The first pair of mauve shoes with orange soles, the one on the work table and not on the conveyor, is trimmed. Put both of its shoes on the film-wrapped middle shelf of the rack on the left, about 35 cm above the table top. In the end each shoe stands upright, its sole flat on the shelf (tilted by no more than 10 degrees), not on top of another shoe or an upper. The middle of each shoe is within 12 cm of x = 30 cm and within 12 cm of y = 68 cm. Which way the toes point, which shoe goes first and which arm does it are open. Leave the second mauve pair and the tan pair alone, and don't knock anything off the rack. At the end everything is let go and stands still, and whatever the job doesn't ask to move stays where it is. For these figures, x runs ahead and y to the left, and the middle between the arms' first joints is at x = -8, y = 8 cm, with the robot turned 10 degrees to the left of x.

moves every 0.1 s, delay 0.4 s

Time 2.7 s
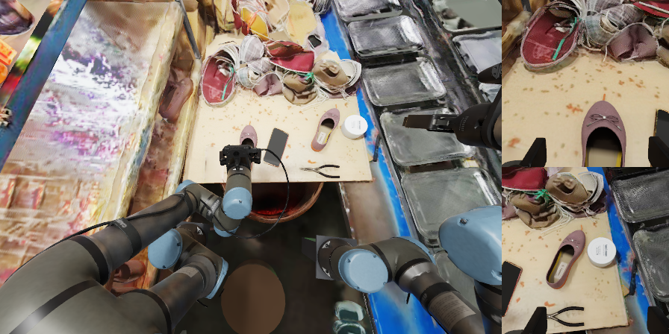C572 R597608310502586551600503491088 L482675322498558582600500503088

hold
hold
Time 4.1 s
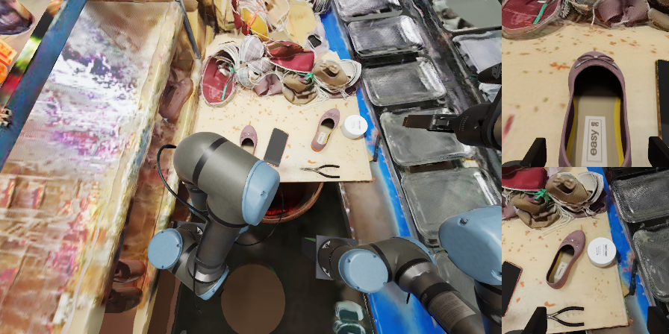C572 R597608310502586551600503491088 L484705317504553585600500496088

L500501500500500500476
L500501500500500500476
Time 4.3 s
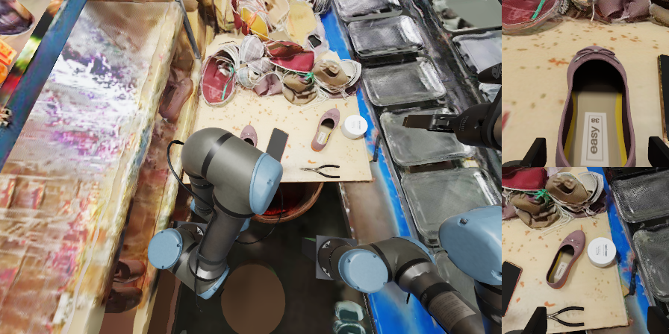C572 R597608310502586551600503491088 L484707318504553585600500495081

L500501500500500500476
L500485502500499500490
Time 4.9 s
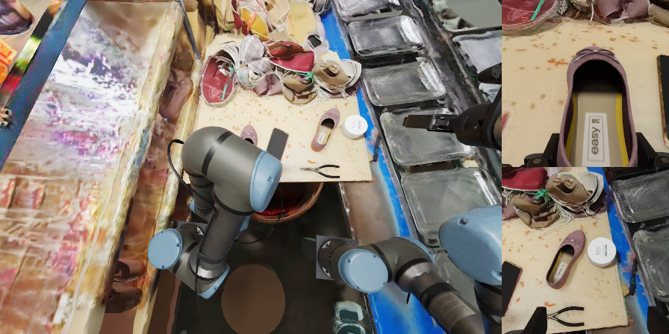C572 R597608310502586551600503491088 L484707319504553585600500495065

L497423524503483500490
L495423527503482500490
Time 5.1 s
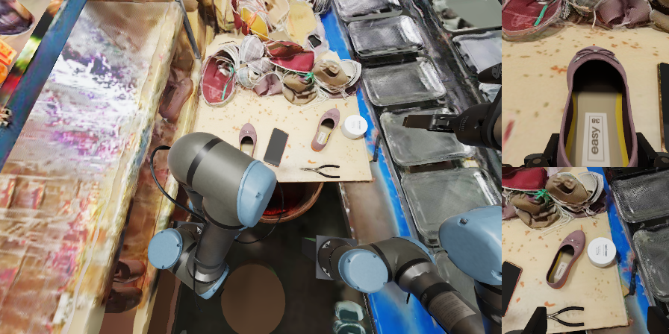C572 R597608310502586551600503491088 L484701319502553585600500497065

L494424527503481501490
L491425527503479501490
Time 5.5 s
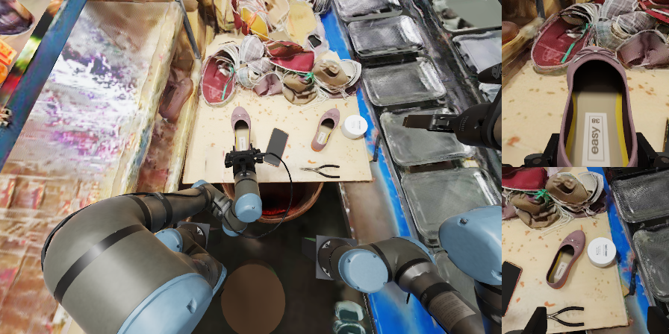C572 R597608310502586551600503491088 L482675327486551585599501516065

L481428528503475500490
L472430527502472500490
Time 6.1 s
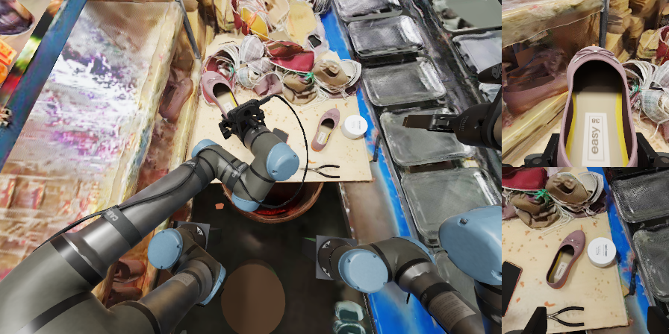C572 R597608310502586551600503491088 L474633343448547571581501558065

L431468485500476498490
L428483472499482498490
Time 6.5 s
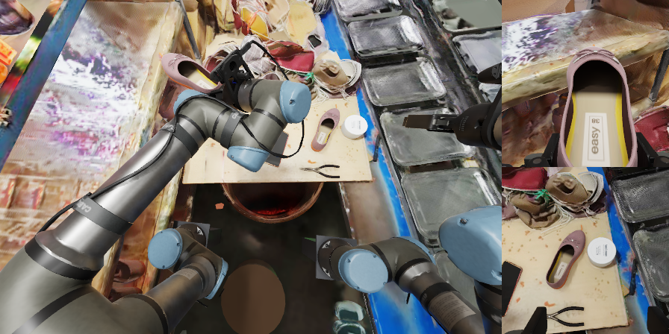C572 R597608310502586551600503491088 L459615348427547550557501582065

L429500466500491497490
L429506472499494497490
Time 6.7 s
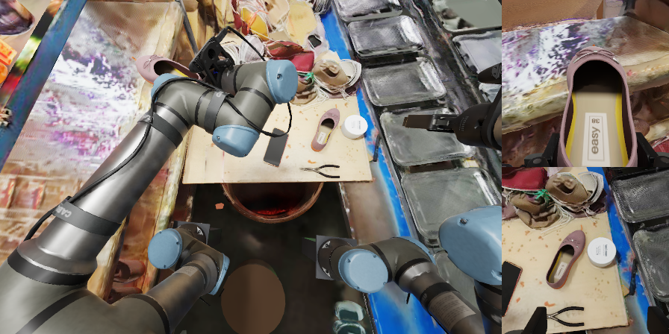C572 R597608310502586551600503491088 L446610344421548539545501589065

L428509478500495497490
L441510490499497498490
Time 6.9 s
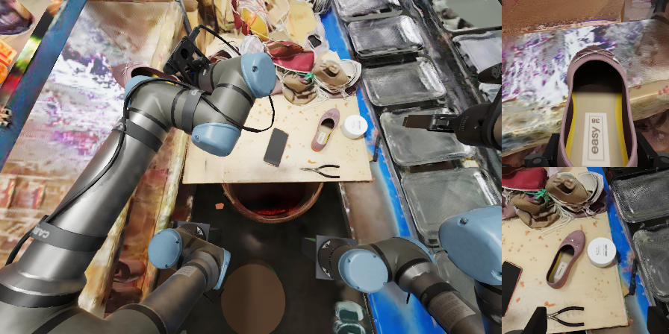C572 R597608310502586551600503491088 L433609339419549532537501593065

L454509498
L478504503
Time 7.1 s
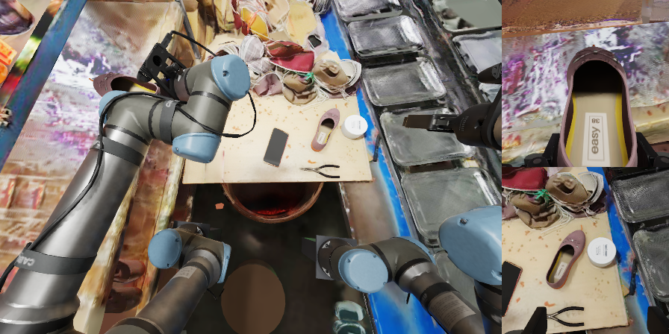C572 R597608310502586551600503491088 L420609333418550527532500595065

L490502501
hold
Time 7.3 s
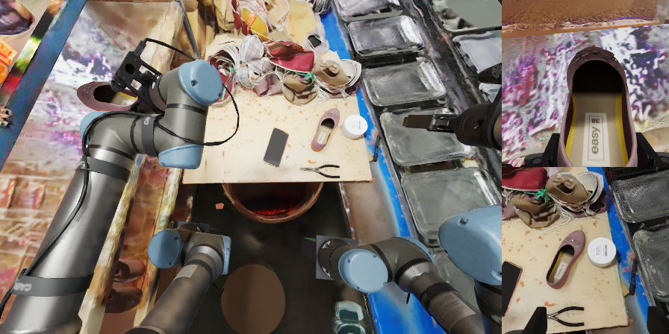C572 R597608310502586551600503491088 L408611329418552525529500596065

hold
L498503500500500498490
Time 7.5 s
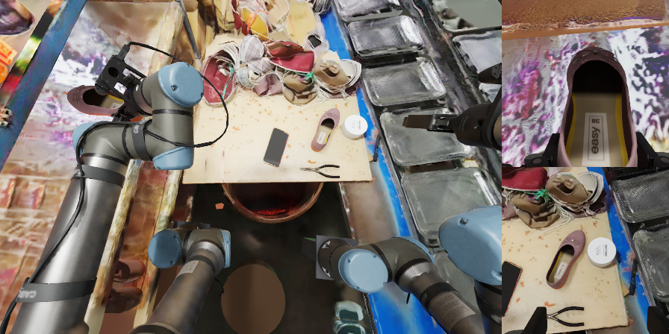C572 R597608310502586551600503491088 L401613329418553524529501596065

L496507501500501496490
L495508501500501496490
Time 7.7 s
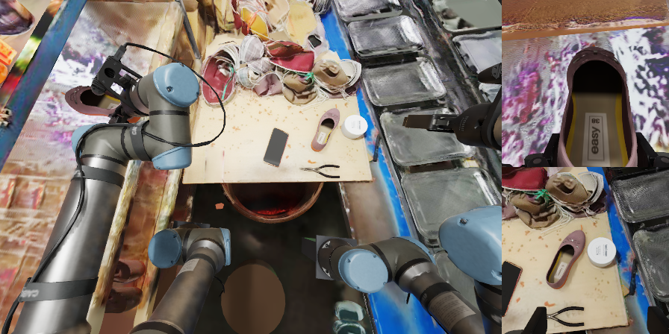C572 R597608310502586551600503491088 L399613329418553524529501596065

L497507500500500497490
L499503500500500498524
L499501500500500499524
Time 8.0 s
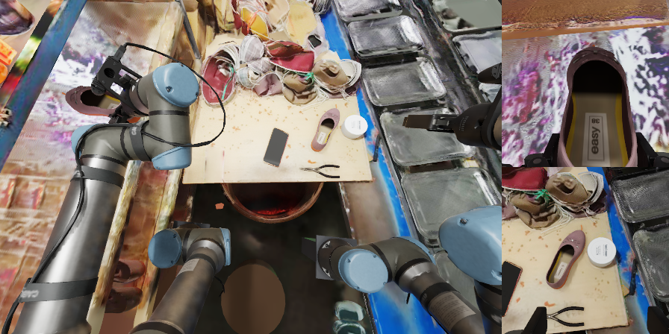C572 R597608310502586551600503491088 L399613329419554524529500596065

L499499500500500500524
L500499500500500500518
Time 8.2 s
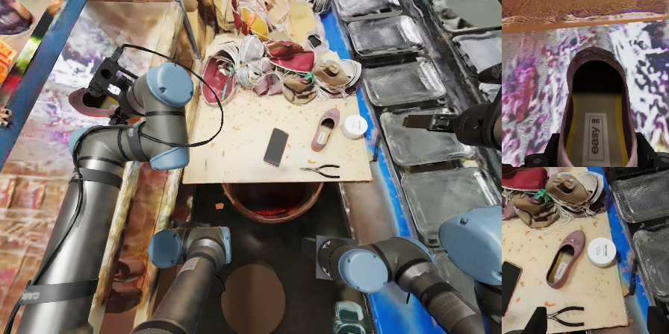C572 R597608310502586551600503491088 L398615330421556525529500596065

L500500500500500500506
hold
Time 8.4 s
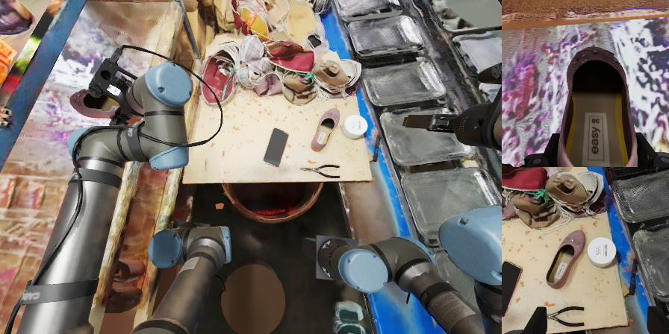C572 R597608310502586551600503491088 L398616329421557524529500596068

hold
hold
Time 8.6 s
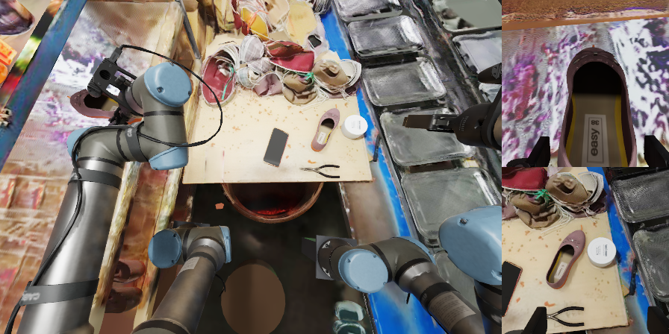C572 R597608310502586551600503491088 L398616329421557524529500596085

hold
L516498495
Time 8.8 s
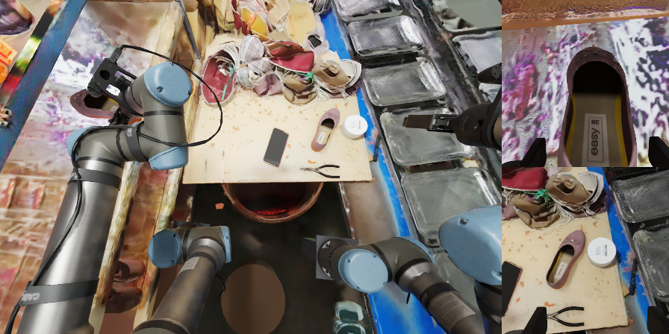C572 R597608310502586551600503491088 L398616330421557524529500596088

L532495491500500502500
L553499495501501503500
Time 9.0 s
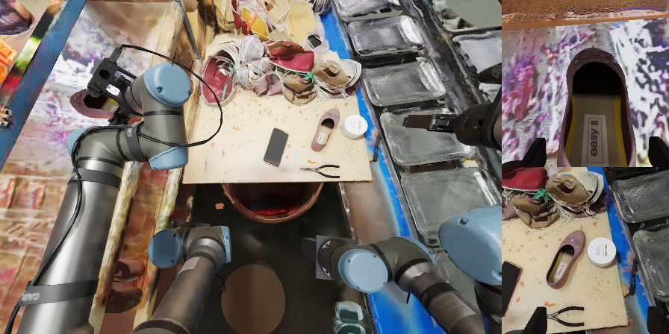C572 R597608310502586551600503491088 L398615330421557525529499596088

L561506503501502503500
L566521517501504501500
L565529526500505500500
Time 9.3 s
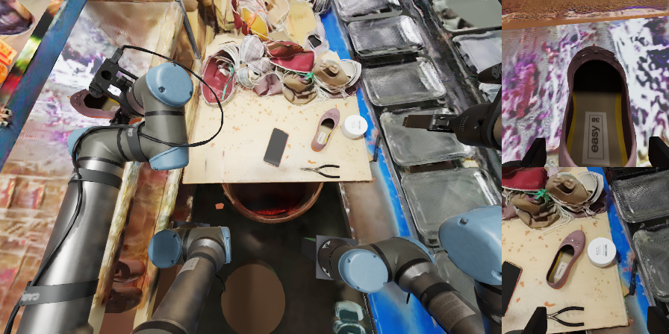C572 R597608310502586551600503491088 L401615329421557524529500596088

L565537530500507500500
L565538530500509500500
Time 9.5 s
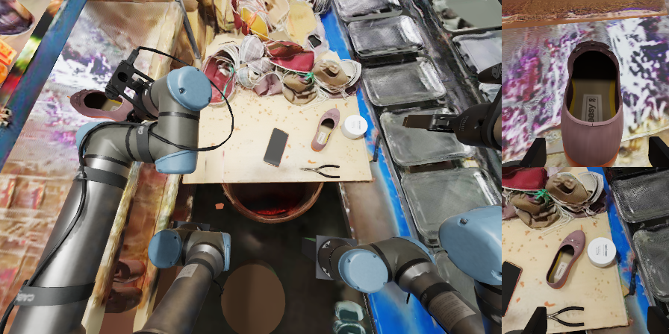C572 R597608310502586551600503491088 L410615328420555525530500595088

L566539525500513500500
L568538522500515500500
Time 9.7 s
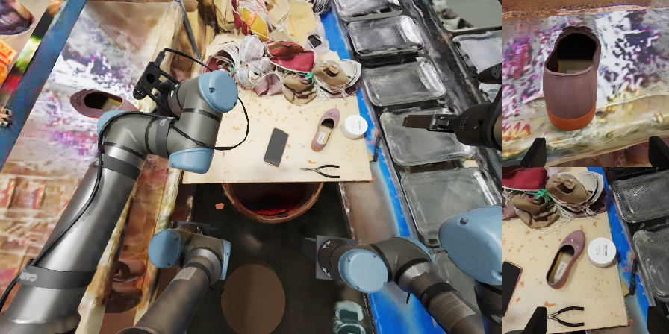C572 R597608310502586551600503491088 L422619331420554527532500595088

L571537514500519500500
L572537510500521500500
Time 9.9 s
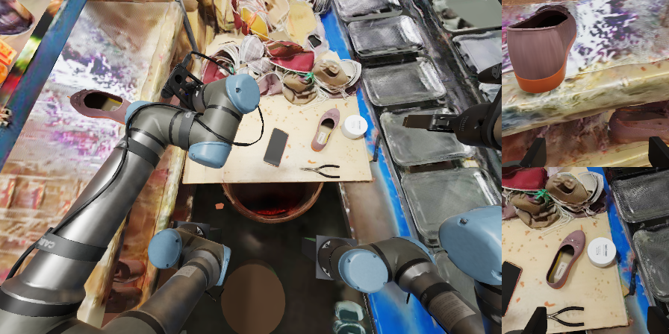C572 R597608310502586551600503491088 L433626336422554530536500593088

L573535504500525500500
L574534501500526500500
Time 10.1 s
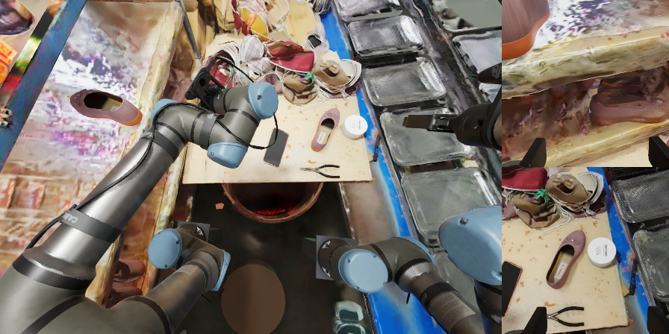C572 R597608310502586551600503491088 L445633341424554537544500590088

L576532497500528501500
L576531496500528501500
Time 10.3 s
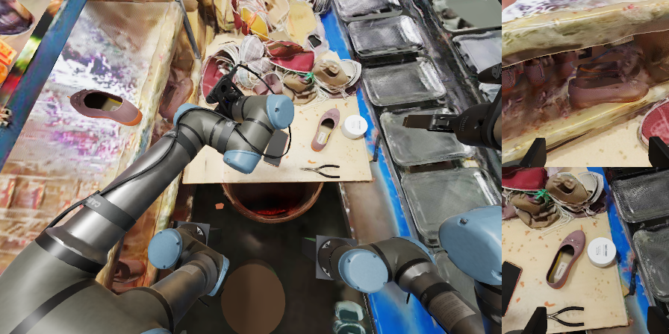C572 R597608310502586551600503491088 L458639344429554545554500584088

L576530493500530501500
L576530492500530500500
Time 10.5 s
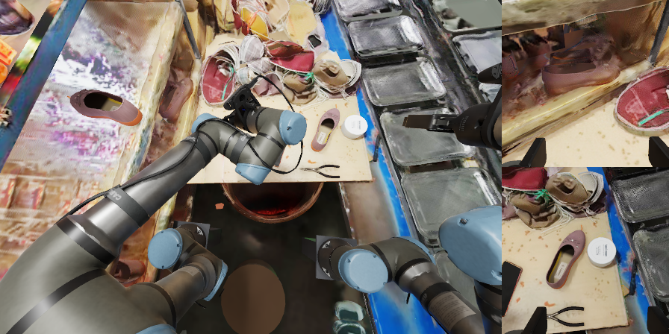C572 R597608310502586551600503491088 L474647344440554559570500572088

L577529490500532500500
L578529490500532500500
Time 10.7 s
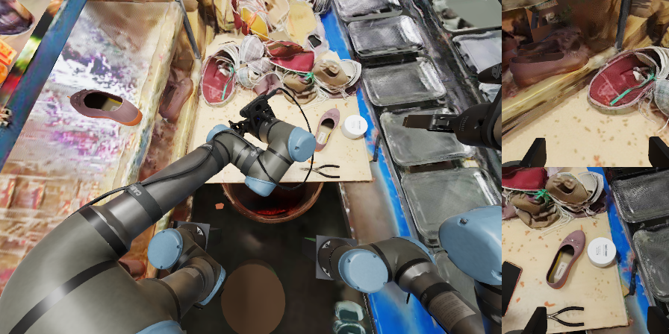C572 R597608310502586551600503491088 L485651344448554566578500562088

L577528490500533500500
L577528490500532500500
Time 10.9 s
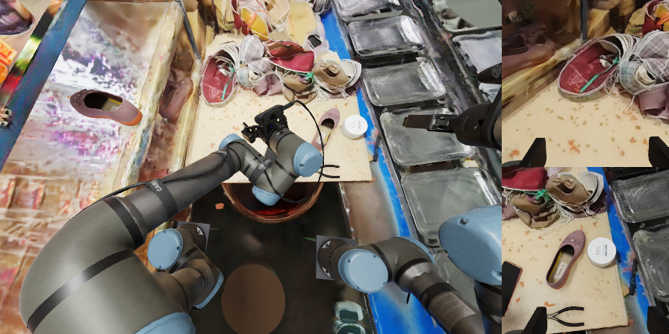C572 R597608310502586551600503491088 L502657343464553577591500542088

L577529489500533501500
L577531489500533501500
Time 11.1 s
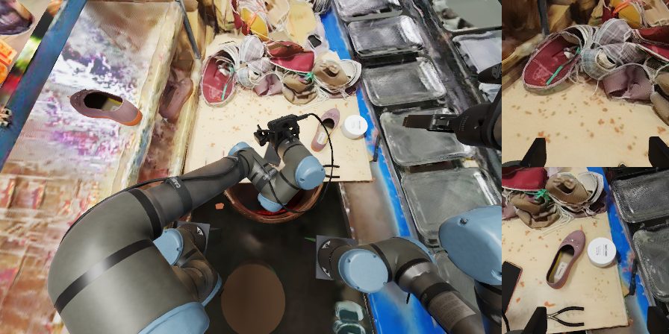C572 R597608310502586551600503491088 L512661342476553581596500528088

L574535490500532500500
L571538491500530500500
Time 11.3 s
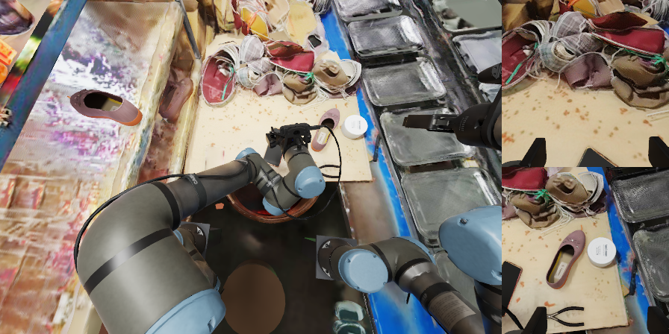C572 R597608310502586551600503491088 L526666340493553584600500509088

L553539494500522500500
L536538498500515500500
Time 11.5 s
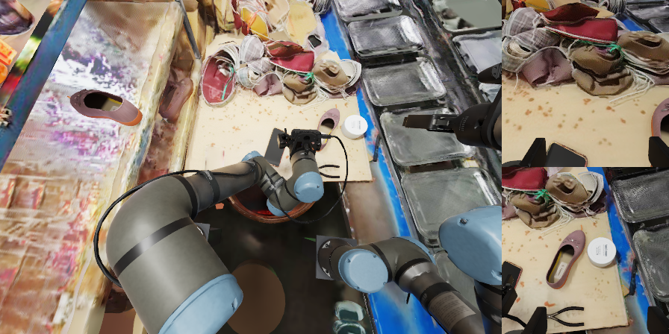C572 R597608310502586551600503491088 L540671338510553584599500488088

L515524500500506499500
L507511501
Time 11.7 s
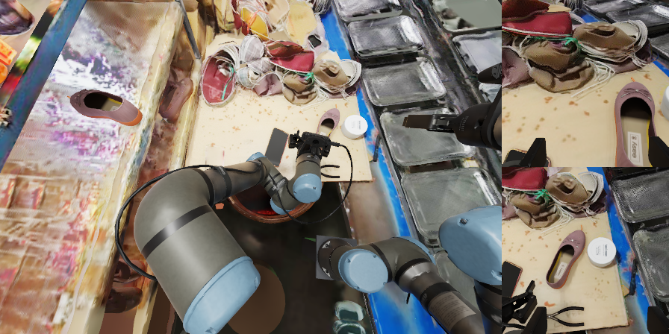C572 R597608310502586551600503491088 L556679336530553579593500464088

hold
hold
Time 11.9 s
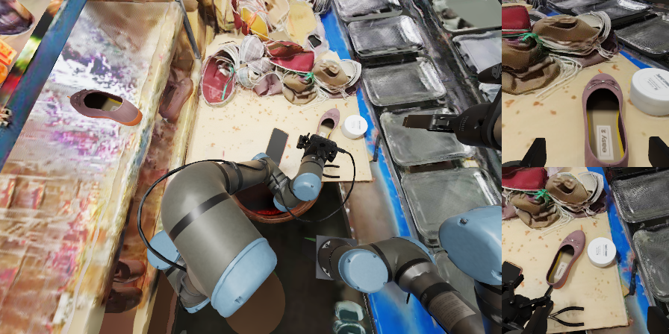C572 R597608310502586551600503491088 L562684335537553576590500456088

hold
hold
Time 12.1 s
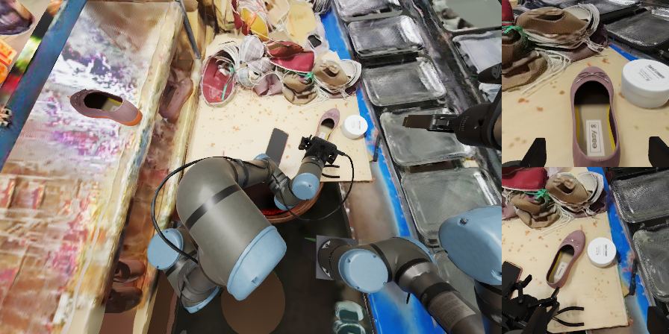C572 R597608310502586551600503491088 L565689335540553575588500453088

L505514507
L510527514
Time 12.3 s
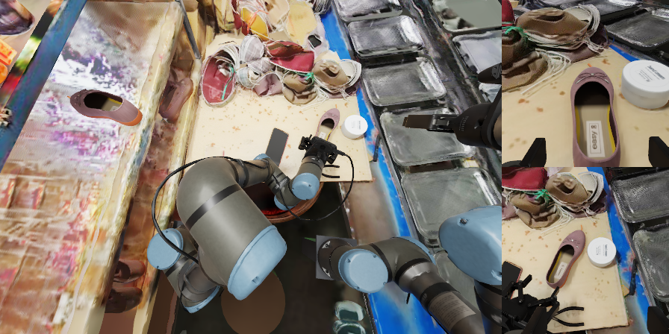C572 R597608310502586551600503491088 L565689335540553575588500453088

L514542521
L514545523
L510538518
L506528513
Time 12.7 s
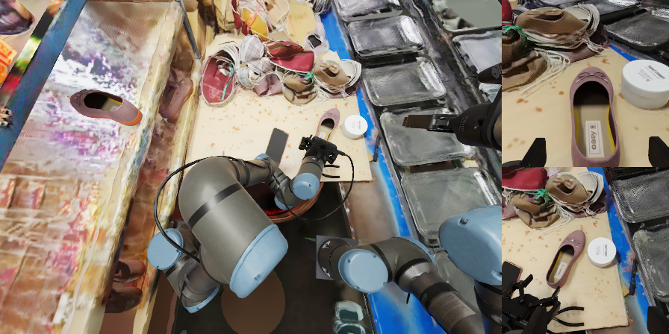C572 R597608310502586551600503491088 L566691337540553575588500453088

L502513505500500501460
L501505503500500501460
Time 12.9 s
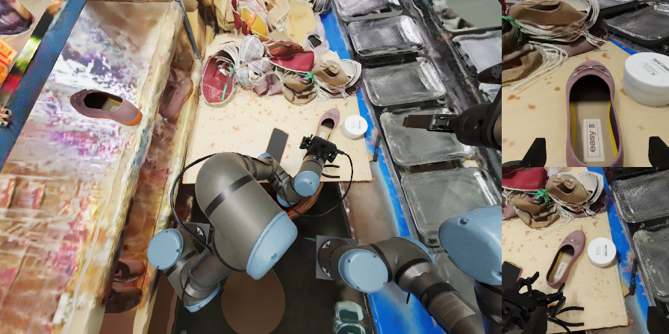C572 R597608310502586551600503491088 L568698340540553575588499453088

L500500501500500501460
L500498500500500500467
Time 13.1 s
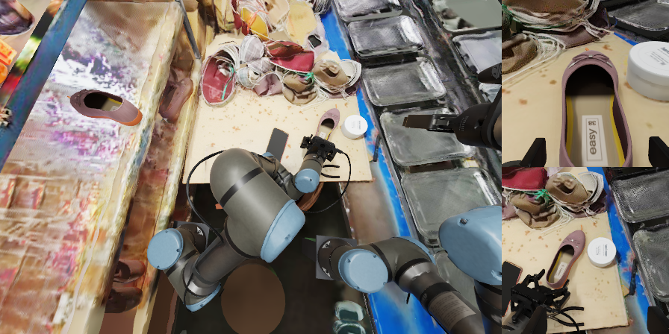C572 R597608310502586551600503491088 L570705343540553575588499453088

L501498500500500500476
L500498500500500500476
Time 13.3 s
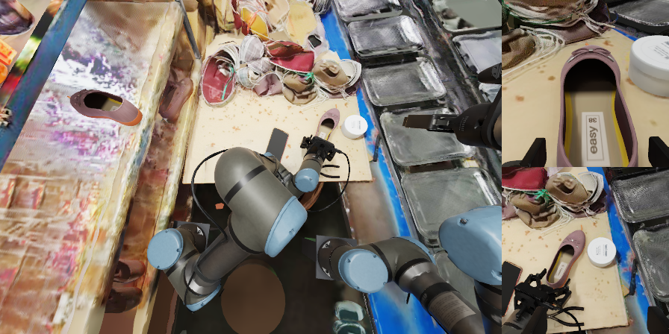C572 R597608310502586551600503491088 L571708344540553575588500453081

L500498500501500500476
L500498500
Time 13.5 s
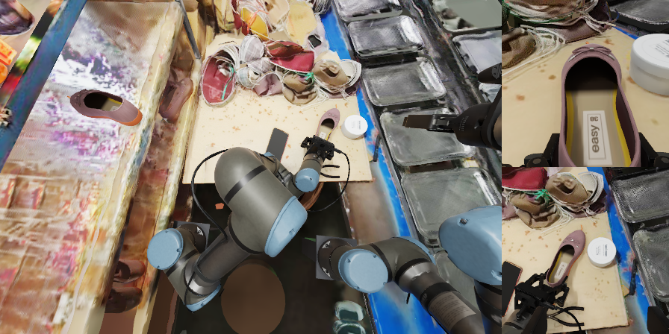C572 R597608310502586551600503491088 L571708344540553575588500453065

hold
L495487501500499500490
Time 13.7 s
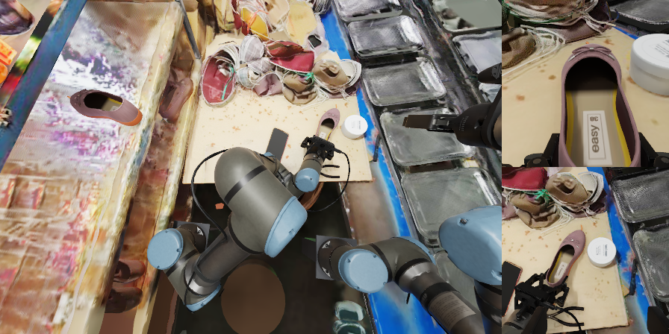C572 R597608310502586551600503491088 L571708344540554575588500453065

L490471502500498500490
L474450504500493499490
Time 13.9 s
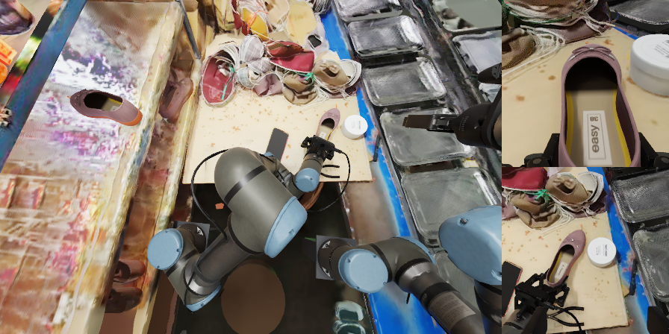C572 R597608310502586551600503491088 L571707344540553575588500453065

L461441506500489499490
L448438508501486499490
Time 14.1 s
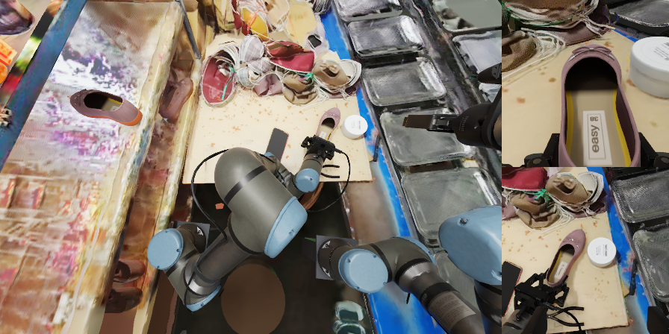C572 R597608310502586551600503491088 L571707344540553575588501453065

L444439510501485500490
L440443510501484500490
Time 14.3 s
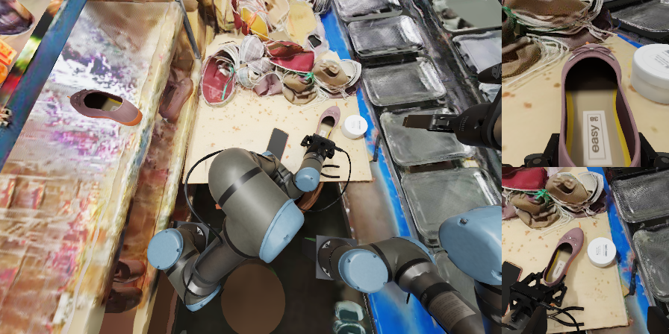C572 R597608310502586551600503491088 L568701345539553576589501454065

L439444510501483499490
L438446509502483499490
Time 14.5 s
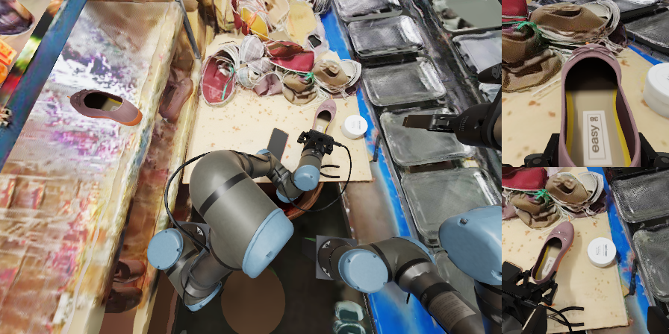C572 R597608310502586551600503491088 L561690345533553578592500461065

L437447509502482499490
L436448509501482500490
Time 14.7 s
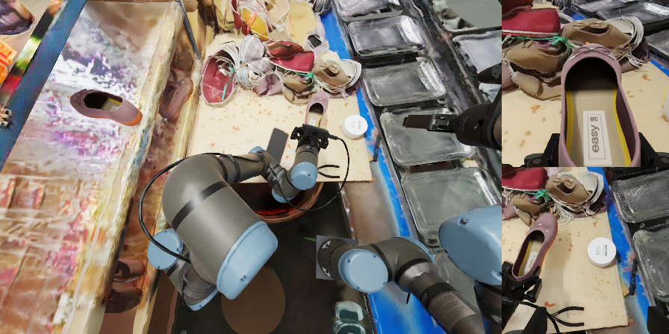C572 R597608310502586551600503491088 L548677348524552582596500472065

L435449509501481500490
L435449509501481500490
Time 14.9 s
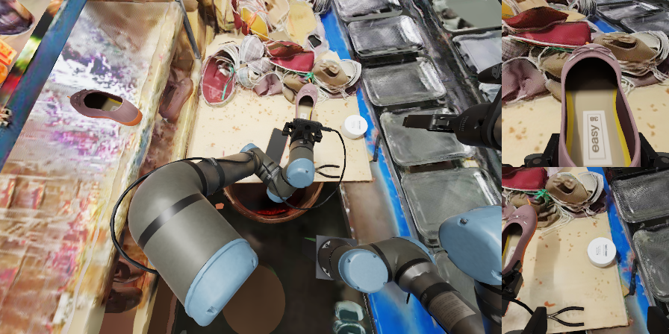C572 R597608310502586551600503491088 L540670349517552584598500480065

L435449509502480500490
L434450509501480500490
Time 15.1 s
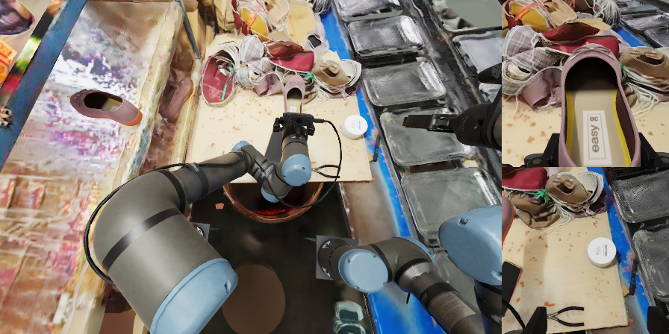C572 R597608310502586551600503491088 L529661350508551586600500491065

L433450509501479500490
L432453509501478500490
